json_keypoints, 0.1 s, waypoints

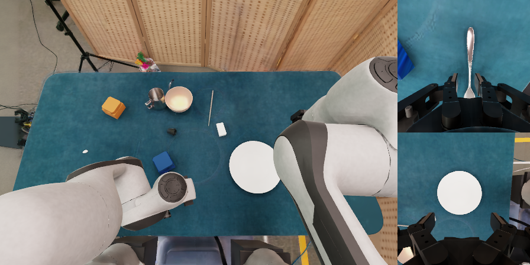R 335 -256 325, 2 0 -100, -100 1 -2, 85. L 222 117 31, -2 23 -97, -96 -26 -5, 28. Camera 162 -20 871, 36 1 -93, 3 -100 0
{"right": {"points": [333.0, -256.2, 444.5, 387.5, -256.9, 325.4, 282.5, -255.9, 323.7]}, "left": {"points": [223.7, 89.8, 148.3, 198.5, 110.7, 30.3, 244.8, 123.4, 32.5]}}

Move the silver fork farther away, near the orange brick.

{"left": {"points": [229.6, 82.4, 135.3, 200.5, 97.5, 17.4, 246.6, 111.3, 17.6]}}
